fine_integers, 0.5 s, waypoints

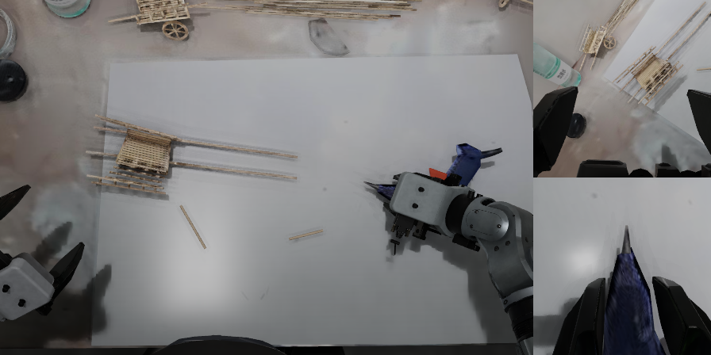R 277 -204 39, 33 53 -78, 93 -32 17, 32. L 204 206 185, 76 -46 -45, -65 -57 -50, 81. Camera 150 6 876, 16 -4 -99, 4 -100 5
27671,-20407,3866,-21932,-16698,-9044,3217,20415,20561,18457,-22360,14369,-16291,8130

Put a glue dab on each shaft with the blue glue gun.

27303,-21154,3121,-22304,-15399,-8757,3,19537,21628,18220,-23388,13436,-16268,8180
